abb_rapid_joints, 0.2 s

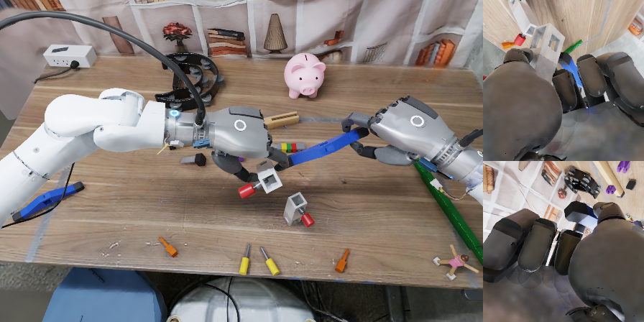R joints -72 -68 10 -107 -36 36 -11, 500 -204 267, 47 44 -76, -64 -42 -64, 18, tips -34 -151 232, -35 -178 232, -9 -140 134, 11 -142 126, 27 -153 114. L joints 15 49 46 -104 34 -46 -17, 437 -41 233, 6 -35 -94, 36 -87 34, 31, tips -40 149 227, -40 189 228, -13 148 138, 9 151 137, 24 157 119. Camera 111 -3 786, 53 2 -85, 3 -100 0
T_ROB_R: MoveAbsJ [-71.5,-67.6,9.6,-107.4,-36.1,36.2,-10.8], vmax, fine, tool0;
T_ROB_R: g_MoveTo 18.2;
T_ROB_R: Set_thumb [-34.4,-151.0,231.8];
T_ROB_R: Set_index [-34.7,-177.8,232.1];
T_ROB_R: Set_middle [-8.6,-139.9,134.0];
T_ROB_R: Set_ring [11.1,-142.1,126.2];
T_ROB_R: Set_little [27.1,-152.8,113.8];
T_ROB_L: MoveAbsJ [14.8,48.9,45.8,-103.9,33.9,-45.9,-17.2], vmax, fine, tool0;
T_ROB_L: g_MoveTo 30.8;
T_ROB_L: Set_thumb [-40.0,149.0,227.5];
T_ROB_L: Set_index [-40.1,188.7,228.3];
T_ROB_L: Set_middle [-13.0,148.4,138.3];
T_ROB_L: Set_ring [9.0,150.8,137.3];
T_ROB_L: Set_little [24.0,157.3,119.4];

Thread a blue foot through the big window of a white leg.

T_ROB_R: MoveAbsJ [-71.5,-67.4,10.0,-107.3,-36.1,36.2,-10.9], vmax, fine, tool0;
T_ROB_R: g_MoveTo 0.0;
T_ROB_L: MoveAbsJ [10.7,46.2,47.7,-100.1,34.6,-50.3,-17.8], vmax, fine, tool0;
T_ROB_L: g_MoveTo 0.0;
